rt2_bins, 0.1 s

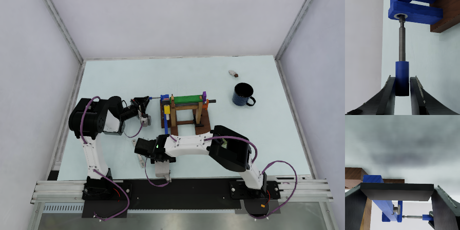R 209 76 32, 42 3 -91, -7 100 0, 56. L 427 153 57, 52 -83 -17, -34 -2 -94, 12. Camera -185 7 961, 50 2 -87, 0 -100 -3

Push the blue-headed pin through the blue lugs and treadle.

0 128 128 128 128 128 128 210 128 127 128 128 128 128 255
